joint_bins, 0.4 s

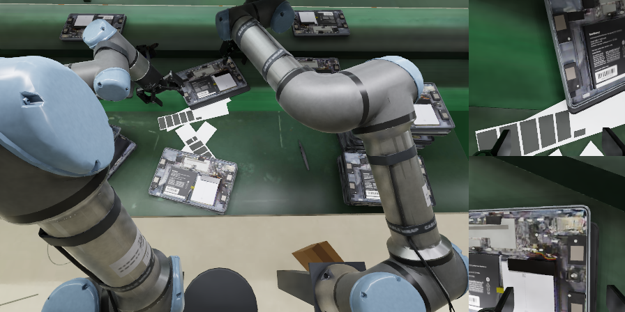R joints -68 -151 -39 -80 110 -3, 804 -17 55, -15 31 -94, 39 -85 -34, 88. L joints -77 -114 -105 -51 68 1, 616 202 74, 8 -37 -92, 19 -90 38, 88. Camera 79 4 767, 41 -2 -91, -2 -100 2

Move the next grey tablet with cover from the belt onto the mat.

128 128 128 128 128 128 255 120 108 152 138 126 94 255
